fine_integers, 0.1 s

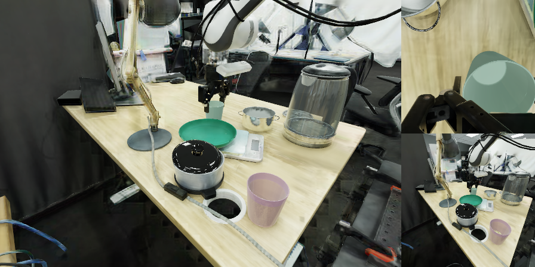R 691 31 60, -1 0 -100, -1 100 0, 80. Camera 201 538 340, 66 -58 -48, -67 -74 -1
69130,3086,5974,124,-31355,19,8036

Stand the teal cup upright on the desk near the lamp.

69127,3086,5978,141,-31345,21,8832
